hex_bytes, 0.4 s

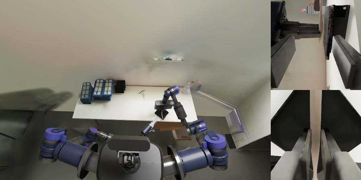R 233 1262 603, 0 100 -1, 100 0 6, 10. L 165 1265 508, 67 -3 74, 2 100 2, 40. Camera 1322, -1 83 56, 100 1 0

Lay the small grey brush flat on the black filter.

8017FA80F800800800FFF8008008008008008008BC
